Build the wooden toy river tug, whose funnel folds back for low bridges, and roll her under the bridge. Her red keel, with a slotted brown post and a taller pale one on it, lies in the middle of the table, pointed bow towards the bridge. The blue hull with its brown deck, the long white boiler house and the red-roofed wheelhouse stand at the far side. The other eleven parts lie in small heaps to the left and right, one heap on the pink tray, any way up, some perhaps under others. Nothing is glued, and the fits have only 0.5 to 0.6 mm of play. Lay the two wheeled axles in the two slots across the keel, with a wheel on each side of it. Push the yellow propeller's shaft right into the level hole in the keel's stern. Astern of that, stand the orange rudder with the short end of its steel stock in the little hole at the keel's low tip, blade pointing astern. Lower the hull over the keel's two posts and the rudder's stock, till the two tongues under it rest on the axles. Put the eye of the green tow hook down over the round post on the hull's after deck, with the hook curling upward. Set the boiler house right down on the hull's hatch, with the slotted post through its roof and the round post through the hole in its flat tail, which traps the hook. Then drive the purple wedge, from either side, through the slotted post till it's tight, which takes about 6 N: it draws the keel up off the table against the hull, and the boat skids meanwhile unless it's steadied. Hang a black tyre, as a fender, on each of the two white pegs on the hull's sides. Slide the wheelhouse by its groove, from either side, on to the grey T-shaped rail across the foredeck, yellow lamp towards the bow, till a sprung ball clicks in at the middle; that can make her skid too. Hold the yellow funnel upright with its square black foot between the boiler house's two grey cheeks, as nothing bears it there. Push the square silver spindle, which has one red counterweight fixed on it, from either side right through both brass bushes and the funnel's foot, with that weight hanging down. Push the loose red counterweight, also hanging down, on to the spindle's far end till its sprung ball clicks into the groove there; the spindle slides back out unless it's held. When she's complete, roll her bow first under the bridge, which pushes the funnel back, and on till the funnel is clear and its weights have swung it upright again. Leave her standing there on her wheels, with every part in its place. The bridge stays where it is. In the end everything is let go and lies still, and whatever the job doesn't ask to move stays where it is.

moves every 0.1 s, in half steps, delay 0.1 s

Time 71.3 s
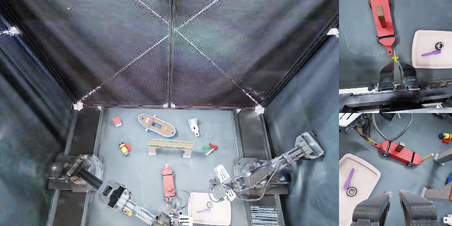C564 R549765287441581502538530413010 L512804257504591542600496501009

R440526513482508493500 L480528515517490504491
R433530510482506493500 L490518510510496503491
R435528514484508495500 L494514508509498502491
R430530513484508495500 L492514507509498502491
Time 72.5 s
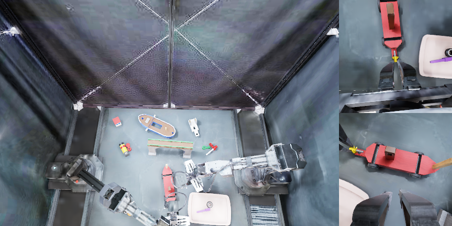C564 R522790294456589488534504406010 L509808259500586551600497506009

R419524517491508508500
R421524518492508509500
R427524521492506509500
R445508517494506511500
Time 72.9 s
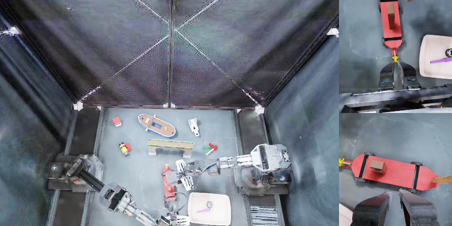C564 R512797295456589485533500406010 L509809259499586551600497506009

R456506516495506509500
R462508513498506509500
R462510513498506509500
R466506514498504509500
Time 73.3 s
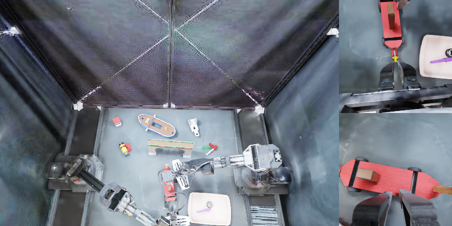C564 R508803296456588484532498405010 L509809259499586551600497506009

R470496515498504509500
R473494514498504509500
R474494513500504510500
R476496511500504510500
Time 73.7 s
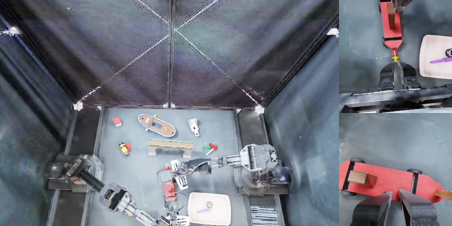C564 R506805296455588483532498405010 L509809259499586551600497506009

R480498512499504507500
R484504513501504506500
R487508510499504504500
R487506510
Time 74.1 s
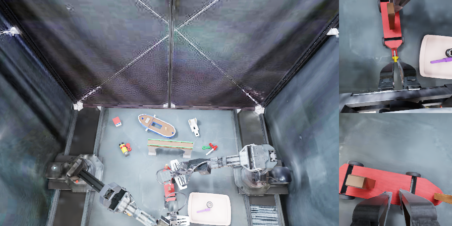C564 R505805297453587483531498405010 L509809259499586551600497506009

R490506510
R491506511
R493508512
R493508512
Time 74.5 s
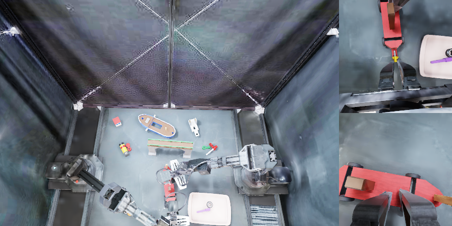C564 R504805297452586483531498405010 L509809259499586551600497506009

R491506511
R494506511
R494508511
R491506511
R491506511
R494506511
R494506511
R492506509
R491506511
R492506509 L500500500504502498491
R494508511 L500502503505502497491
R492506509 L499506504
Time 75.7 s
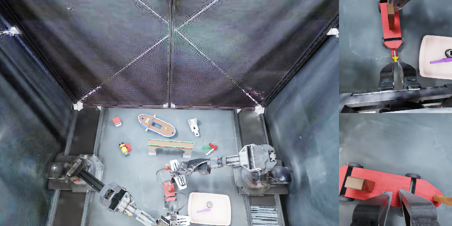C564 R504805297452586483531498405010 L509809259500586551600497506009

R494506511 L497506503
R491506511
R491506511
R494506511
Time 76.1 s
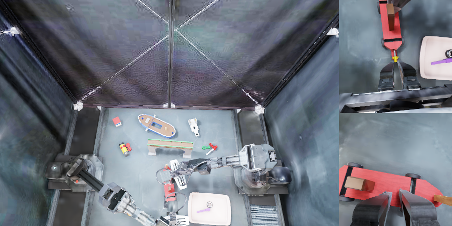C564 R504805297452586483531498405010 L509810260501585553600495505009

R494506511
R492506509
R491506511
R492506509
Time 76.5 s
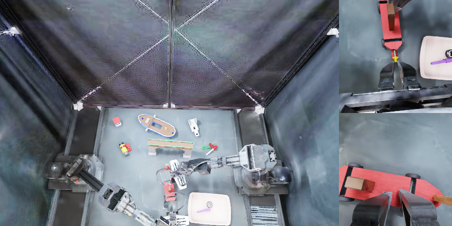C564 R504805297452586483531498405010 L509810260501585553600495505009

R494508511
R492506509 L500500503
R492506509 L501500506
R494508511 L501500508
R492506509 L500500510
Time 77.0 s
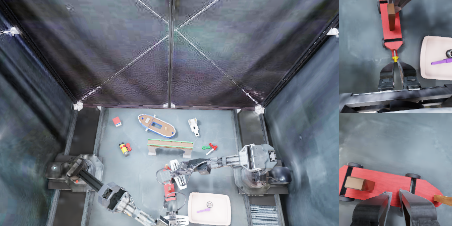C564 R504805297452586483531498405010 L508810260501585553600495505009

R492506509 L499500514
R492506509 L501498518
R494508511 L503498515
R493508512 L503498515
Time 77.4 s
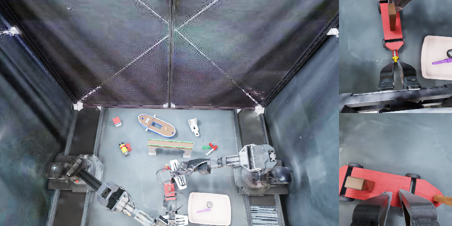C564 R504805297452586483531498405010 L508810261502585552600495504009

R492506509 L504498514
R494506511 L504498514
R494508511 L504498514
R492506509 L504498514
R491506511 L504498514
R491506511 L504498514
R494506511 L503498513
R494508511 L503498513
R491506511 L504498511
R492506509 L504498511
R494506511 L504498511
R492506509 L504498511
R492506509 L504500511
R494506511 L502500510
R494506511 L502500510
R492506509 L504500508
R494506511 L504498508
R494506511 L502500510
R492506509 L502500507
R494506508 L502500507
R494506511 L505498507
R492506509 L505498507
R494506511 L502500507
R494506511 L502500507
R494506508 L503498505
R495506509 L503500505
R494506508 L502500504
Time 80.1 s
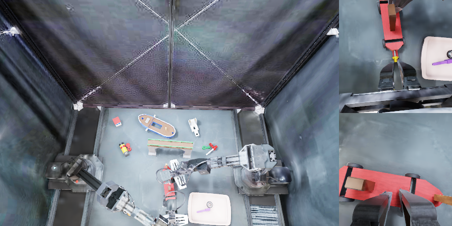C564 R504805297452586483531498405010 L508810261502585552600496504009

R494506508 L504500498503496497491
R494506511 L506500492504496495491
R494506508 L506502492
R494506508 L502502476
R494506508 L501502473501506496491
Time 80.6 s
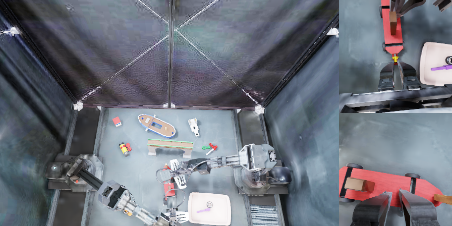C564 R504805297452586483531498405010 L508809264499584554599495509009

R494506508 L501502473501506496491
R495506509 L502502476500506497491
R495506509 L499502479500506497491
R494506508 L498502480500506497491
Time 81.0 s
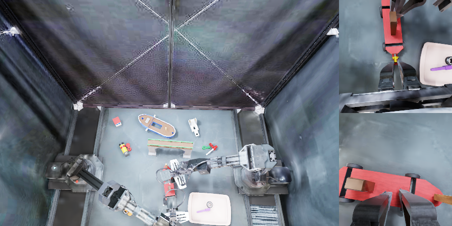C564 R504805297452586483531498405010 L508809264499584554599495509009

R495506509 L497504485500506497491
R494506508 L497502485500506497491
R494506508 L497502485498506499491
R494506508 L499500486
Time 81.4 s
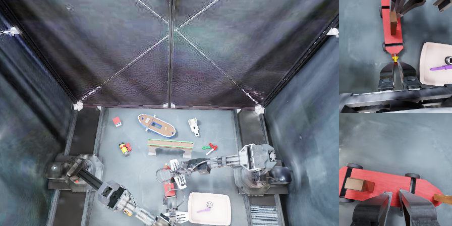C564 R504805297452586483531498405010 L508810264500584555599494509009

R494506508 L497500485
R494506508 L500500484
R494506508 L500500487
R494506508 L501502486
R494506508 L502504488
R495506509 L499504486
R495506509 L499504486
R495506509 L496504486
R495506509 L496502486
R495506509 L497500487
R495506509 L497500487
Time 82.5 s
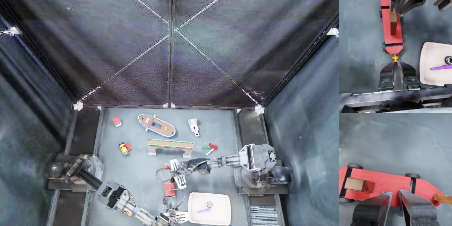C564 R504805297452586483531498405010 L508810264501584555599494508009

R495506509 L499500489
R495506509 L499502489
R495506509 L498502490
R495506509 L498502496
R494506508 L497502495
R495506509 L497502495
